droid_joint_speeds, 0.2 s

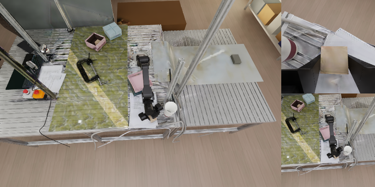R joints 6 136 108 -37 -14 -20, -93 544 41, -27 38 -88, 87 49 -5, 45. Camera 2 865 1084, 0 -45 -89, -100 0 0

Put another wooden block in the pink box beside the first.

[0.00, 0.01, 0.02, -0.03, 0.00, 0.00, 1.00]
